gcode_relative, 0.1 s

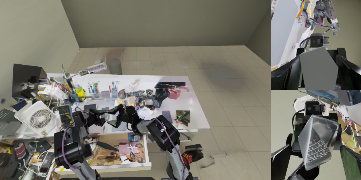R 379 198 132, 41 90 -16, -34 -2 -94, 85. L 406 217 117, 76 -59 -28, 34 -1 94, 59. Camera -88 14 886, 69 -1 -73, -3 -100 -1

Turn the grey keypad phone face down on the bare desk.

T1 G91 G1 X-0.4 Y-13.3 Z-3.7 A-0.2 B0.2 C-0.1 S84.5
T2 G91 G1 X-0.1 Y0.2 Z-1.3 A0.7 B-0.4 C-0.2 S18.0
